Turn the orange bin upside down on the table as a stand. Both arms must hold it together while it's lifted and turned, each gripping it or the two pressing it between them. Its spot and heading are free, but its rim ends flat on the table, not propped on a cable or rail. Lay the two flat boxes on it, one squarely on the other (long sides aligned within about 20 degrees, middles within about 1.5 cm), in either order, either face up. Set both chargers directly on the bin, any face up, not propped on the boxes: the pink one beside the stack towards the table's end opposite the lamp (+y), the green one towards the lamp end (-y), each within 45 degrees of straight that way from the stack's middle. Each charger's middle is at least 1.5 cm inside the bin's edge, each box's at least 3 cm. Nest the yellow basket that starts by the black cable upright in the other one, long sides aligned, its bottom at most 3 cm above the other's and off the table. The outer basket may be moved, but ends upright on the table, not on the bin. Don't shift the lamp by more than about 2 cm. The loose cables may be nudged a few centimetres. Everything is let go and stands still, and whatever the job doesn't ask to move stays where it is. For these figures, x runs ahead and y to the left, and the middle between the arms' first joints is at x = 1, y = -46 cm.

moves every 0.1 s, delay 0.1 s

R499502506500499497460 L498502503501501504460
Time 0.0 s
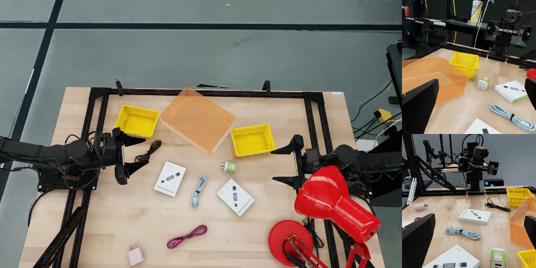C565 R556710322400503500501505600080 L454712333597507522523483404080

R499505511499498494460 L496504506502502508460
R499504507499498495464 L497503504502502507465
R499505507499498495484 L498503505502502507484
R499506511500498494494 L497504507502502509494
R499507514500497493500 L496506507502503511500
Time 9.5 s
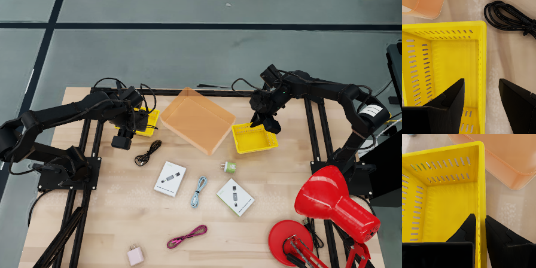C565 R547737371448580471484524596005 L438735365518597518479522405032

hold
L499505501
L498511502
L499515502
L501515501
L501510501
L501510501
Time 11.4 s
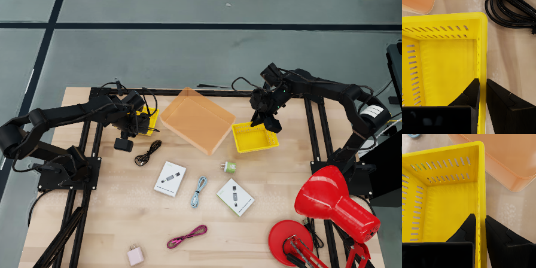C565 R547734371448580471483524596005 L438741366517597518480521404006

R500487500 L500487500
R500487500 L500485500
R500485500 L500484500
R501485500 L499485500
R500485500 L500484500
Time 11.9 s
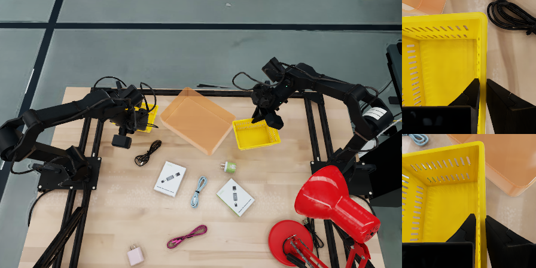C565 R547728371448580471483524596005 L438735366517597518480521404006

R500486500 L500484500
R500491499 L500489500
R501491500 L500490500
R500488500 L500487500
R500485500 L500485500
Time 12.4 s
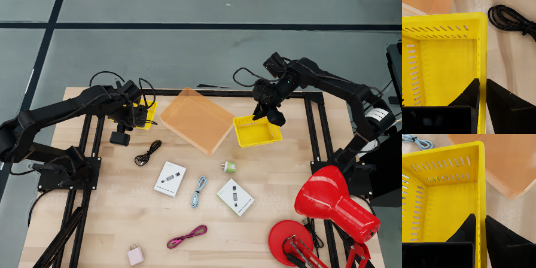C565 R547722371448580471483524596005 L438729366517597518480521404006

R500485500 L500485500
R500485500 L499484500
R500485499 L499484500
R500490500 L500489501
R500496500 L500496500
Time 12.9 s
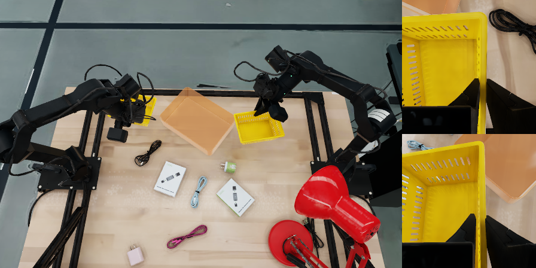C565 R547715371448580471483523596005 L438721366517597518480521404006

hold
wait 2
R495500500
R482501502501501498495
R463501503503502496495
R445501500504503496495
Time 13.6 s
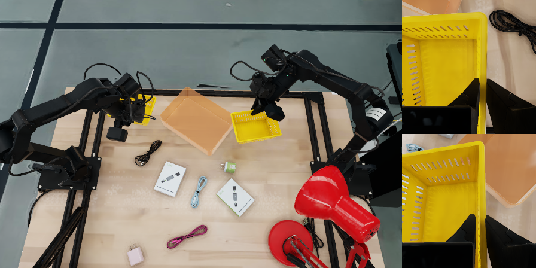C565 R540715372450582473485522596005 L438721366517597518480522404006

R432501494504504498495
R426502487504505499495
R425501479504506501495
R433501474503506502495
R447500475502505503495
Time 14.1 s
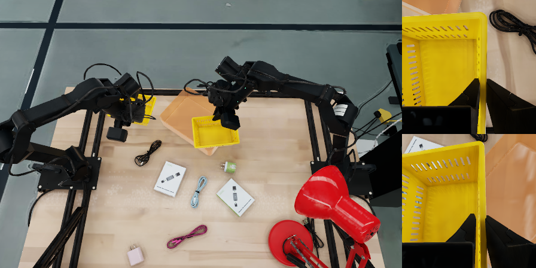C565 R504717364449584483494516599005 L438721366517597518480522404006

R467500483501503502495
R487500493
R498500499
hold
hold
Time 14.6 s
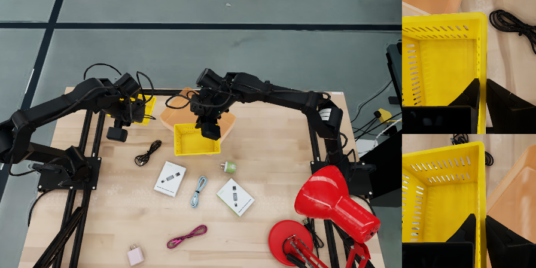C565 R496717360448584485496515599005 L438721366517597518480522404006

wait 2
R495502496
R481507484499502500495
R464515464499503500495
R452521445498505500495
R447526428497506501495
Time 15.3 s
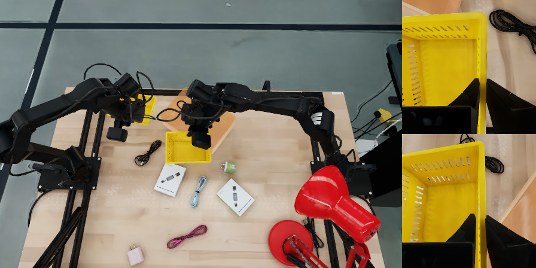C565 R484723347447584487499516599005 L438721366517597518480522404006

R449527417496506502495
R456527414495506503495
R467526417495506503495
R478521432496505503495
R488513458497503501495
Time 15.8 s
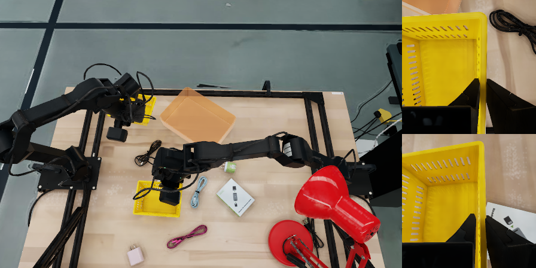C565 R464737306443581486508522597005 L438721366517597518480522404006

R495504484
R499500499
R500499502
hold
hold
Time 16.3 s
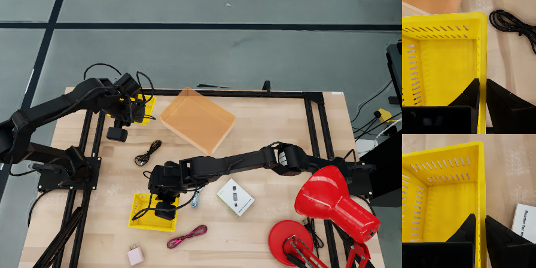C565 R463738302443581486509523597005 L438721366517597518480522404006

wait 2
R500506500
R500511500
R500509500
R499508499
R500508500
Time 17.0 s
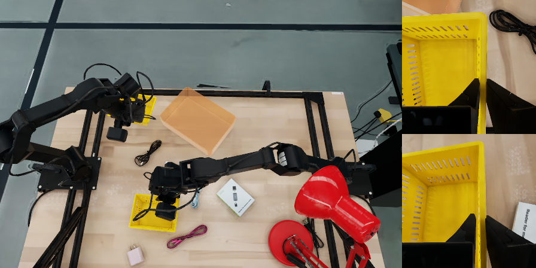C565 R463741302442581486509523597005 L438721366517597518480522404006

R500508501
R500507501
R500506500
R500505500
R500506500
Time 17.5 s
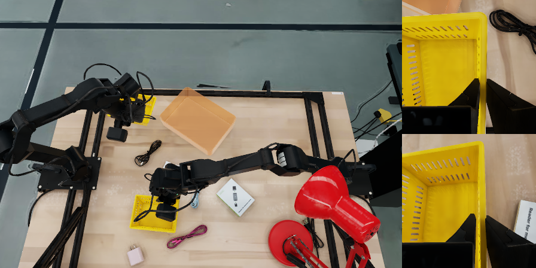C565 R463744302442581486509523597005 L438721366517597518480522404006

R500505500
R500503500
hold
hold
hold
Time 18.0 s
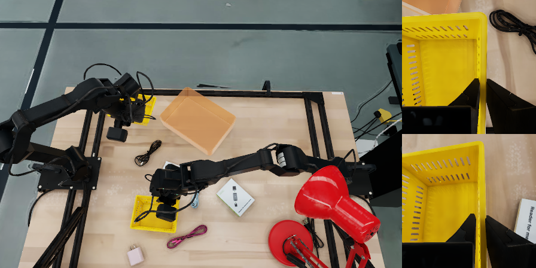C565 R463745302442581486509523597005 L438721366517597518480522404006

hold
hold
R500500500500500500515
R500500500501500500515
R500500500500500500512
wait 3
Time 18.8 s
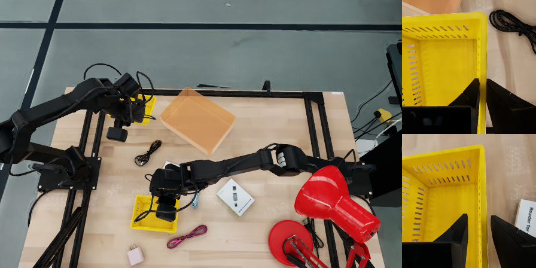C565 R463745302442581487509523597019 L438721366517597518480522404006

hold
R504490501
R508480502
R508465503500500501540
R506456502500500501540
R503471500500500500540
R501489500500500500529
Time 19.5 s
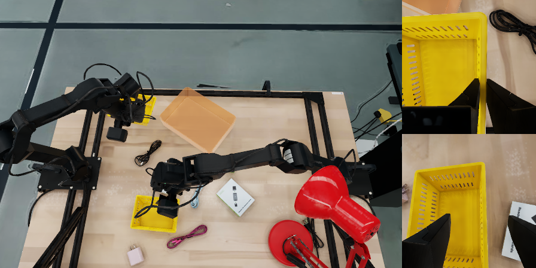C565 R465730303441580487509523597062 L438721366517597518480522404006

R500501500500500500517
R500503500500500500507
hold
hold
hold
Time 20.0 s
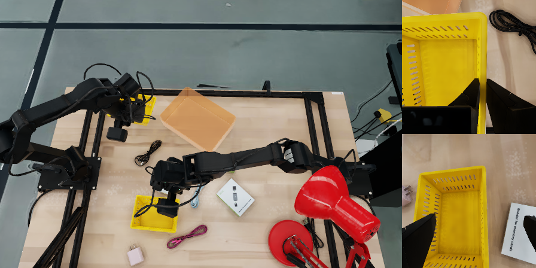C565 R465731303442580487509523597079 L438721366517597518480522404006

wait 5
R501500502
R502500506501501500500
R503498510502503501500
R504497517502504503500
R506496521503505504500
R508497526504505504500
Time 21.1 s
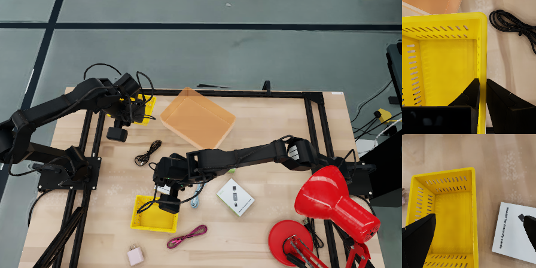C565 R467730309439578491513521597079 L438721366517597518480522404006

R512497529504507504500
R516496532504507504500
R519496535505508505500
R523498537506509505500
R528499537506509505500
